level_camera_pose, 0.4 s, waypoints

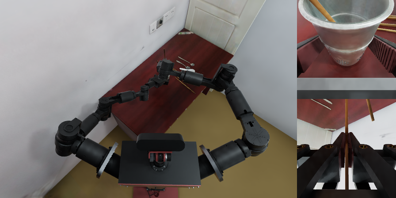R 103 996 884, 10 54 83, -99 13 4, 4. L 117 1242 893, 48 58 66, 81 0 -58, 76. Camera 1293, -2 88 48, 100 2 0
R526749471510554583401513504004 L529810473548558566581500442076

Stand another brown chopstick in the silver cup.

R524768472514557581402519503000 L529810473548558566581500442035
